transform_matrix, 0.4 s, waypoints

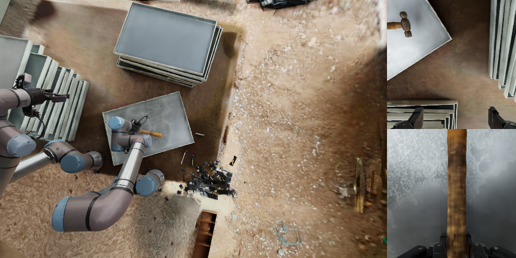R 311 -7 47, 0 -1 -100, -100 -7 0, 28. L 376 295 410, 45 -1 -89, 2 100 0, 88. Camera 283 -453 1211, 13 4 -99, 28 -96 0
right matrix: 0.069 -0.998 0.003 0.311 -0.998 -0.069 -0.006 -0.007 0.006 -0.003 -1.000 0.047; gripper: 0.028
left matrix: -0.892 0.019 0.452 0.376 0.018 1.000 -0.007 0.295 -0.452 0.002 -0.892 0.410; gripper: 0.088

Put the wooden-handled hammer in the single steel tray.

right matrix: 0.075 -0.997 0.003 0.311 -0.997 -0.075 0.000 -0.007 0.000 -0.003 -1.000 0.024; gripper: 0.050
left matrix: -0.892 0.019 0.452 0.376 0.018 1.000 -0.007 0.295 -0.452 0.002 -0.892 0.411
